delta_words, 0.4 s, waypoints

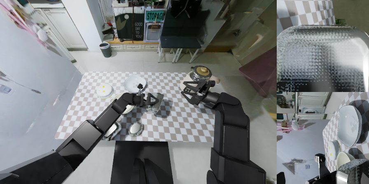R 242 371 235, -70 27 66, 24 96 -14, 78. L 84 478 203, 93 36 3, 36 -91 -21, 96. Base. Camera 615, -1 87 50, 100 1 0

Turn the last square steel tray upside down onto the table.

R right 23 down 2 near 1 cw 1 open 22 L right 14 down 16 near 48 tipaway 12 cw 5 tipleft 19 close 41 B500500500
